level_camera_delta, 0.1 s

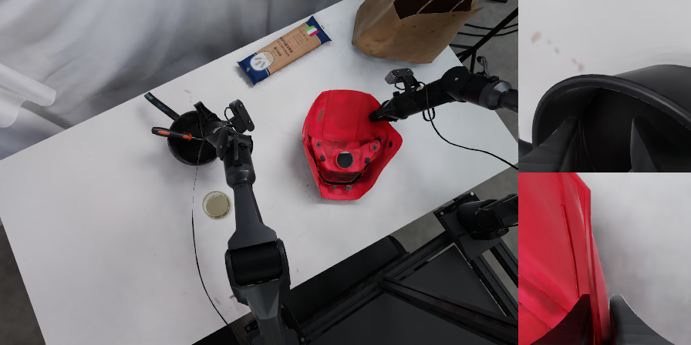R 321 826 320, -53 85 -1, 79 49 35, 7. L -138 810 284, -40 79 47, 43 61 -66, 27. Camera 896, 0 98 19, 100 0 0

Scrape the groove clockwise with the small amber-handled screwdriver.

R500500500500500500493 L511470491500501500501
